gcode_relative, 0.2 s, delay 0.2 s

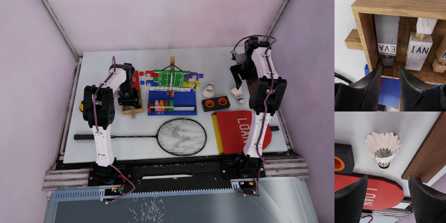R 423 -373 94, 7 1 -100, 27 -96 1, 62. L 366 190 37, -14 -1 -99, 98 11 -14, 25. Camera -184 38 978, 47 -1 -88, -4 -100 -2

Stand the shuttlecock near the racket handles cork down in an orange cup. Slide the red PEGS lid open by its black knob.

T1 G91 G1 X-0.3 Y-0.1 Z-0.2 A0.0 B0.0 C0.0 S61.7
T2 G91 G1 X0.0 Y0.0 Z0.0 A0.0 B0.0 C0.0 S25.4
